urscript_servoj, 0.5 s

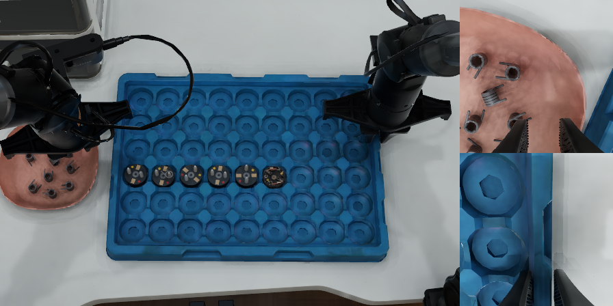R joints 10 106 -45 -3 31 20, 271 -249 30, 1 0 -100, -9 -100 0, 12. L joints -33 104 -46 19 32 -66, 271 162 56, 14 4 -99, 28 -96 0, 18. Camera -160 -11 970, 40 -3 -91, -8 -100 0
servoj([0.1665, 1.8562, -0.7783, -0.0574, 0.5488, 0.3493]) # right
rq_move(225) # right
servoj([-0.5715, 1.8168, -0.8018, 0.3258, 0.5527, -1.1486]) # left
rq_move(209) # left

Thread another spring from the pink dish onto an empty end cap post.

rq_move(255) # right
servoj([-0.4113, 1.7661, -0.7182, 0.3715, 0.4176, -0.8379]) # left
rq_move(208) # left
